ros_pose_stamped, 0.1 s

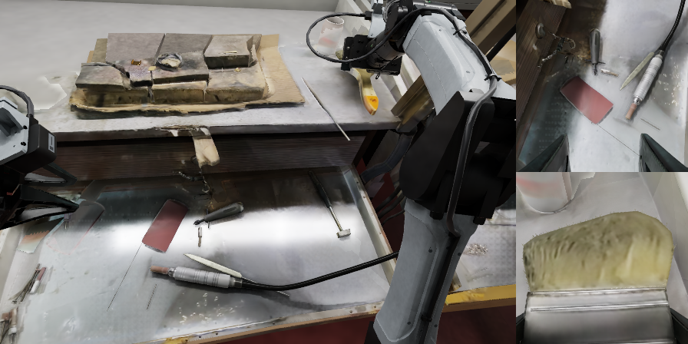R 581 -397 260, 65 -19 -73, -25 -97 3, 79. L 302 186 263, 13 -69 -71, -98 -20 1, 45. Camera 57 -2 622, 55 -20 -81, -20 -97 10
right_pose: {position: {x: 0.5812, y: -0.3968, z: 0.2597}, orientation: {x: 0.924, y: -0.113, z: 0.361, w: 0.059}}
right_gripper: {position: 0.0791}
left_pose: {position: {x: 0.3020, y: 0.1860, z: 0.2630}, orientation: {x: 0.717, y: -0.585, z: 0.291, w: 0.243}}
left_gripper: {position: 0.0448}

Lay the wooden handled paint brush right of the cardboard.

right_pose: {position: {x: 0.5857, y: -0.3943, z: 0.2266}, orientation: {x: 0.935, y: -0.103, z: 0.338, w: 0.039}}
right_gripper: {position: 0.0376}
left_pose: {position: {x: 0.3021, y: 0.1860, z: 0.2631}, orientation: {x: 0.717, y: -0.585, z: 0.291, w: 0.243}}
left_gripper: {position: 0.0456}
